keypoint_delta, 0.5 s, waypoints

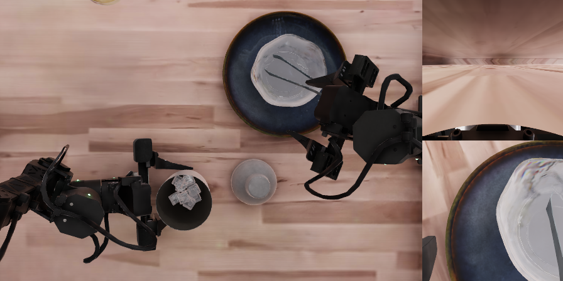R 159 610 35, -63 74 23, 37 3 93, 79. L -27 687 -103, 97 25 4, -4 0 100, 70. Camera 722, 2 100 -2, 100 -2 0

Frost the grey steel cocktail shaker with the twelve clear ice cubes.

R507535445480461454428457476 L500500500500500495499500507
